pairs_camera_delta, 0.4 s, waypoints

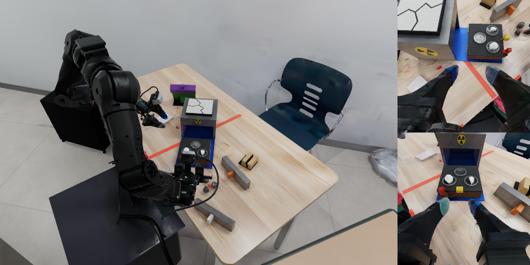R -28 122 959, 9 -36 93, 100 6 -8, 35. L -146 -44 1064, 75 51 41, -7 69 -72, 49. Camera 825, 0 -73 -68

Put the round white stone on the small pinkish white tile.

R: position x=-1 y=+1 z=-4 grip=+1 | L: position x=+76 y=+91 z=-28 rotation rx=+1.9 ry=-9.4 rz=+18.9 grip=-1
